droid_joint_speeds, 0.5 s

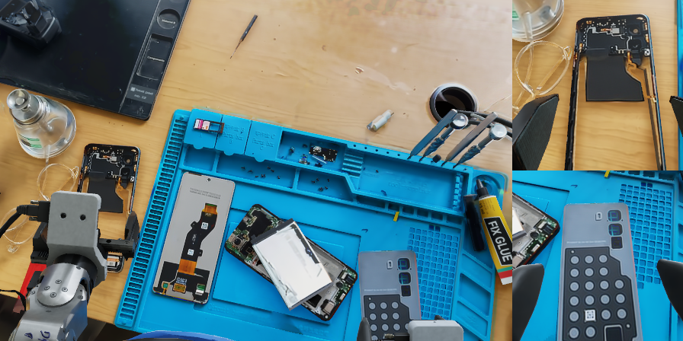R joints 43 -47 12 -48 33 19 -19, 139 -166 49, 75 16 -64, 20 -98 -1, 81. L joints 21 8 10 -41 -8 51 1, 196 220 32, 73 15 -67, 12 -99 -9, 81. Camera 89 -4 721, 28 6 -96, 20 -98 0

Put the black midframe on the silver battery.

[0.00, 0.00, 0.00, 0.00, 0.00, 0.00, 0.00, 0.00, -0.02, 0.00, 0.04, 0.22, -0.01, -0.18, -0.06, 0.00]
